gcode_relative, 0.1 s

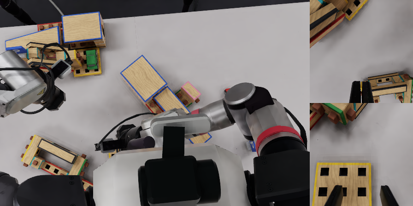R 137 125 37, -1 50 -86, 100 4 1, 52. L 297 314 173, 0 0 -100, -67 -74 0, 0. Camera 82 21 1224, 15 -2 -99, -10 -100 0

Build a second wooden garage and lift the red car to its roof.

T1 G91 G1 X0.7 Y-0.3 Z-0.7 A0.0 B0.0 C0.0 S52.9
